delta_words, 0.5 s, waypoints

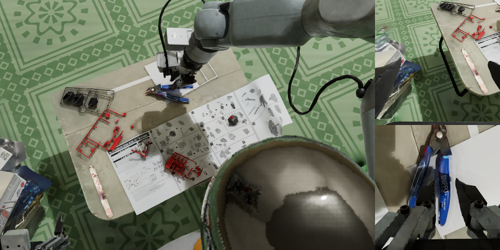R -39 1136 511, -34 94 -3, -11 0 99, 22. L -312 984 141, -5 60 80, 100 -3 8, 92. Camera 1160, 0 94 33, 100 0 0

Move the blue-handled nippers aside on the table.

R left 1 down 10 tipaway 0 open 1
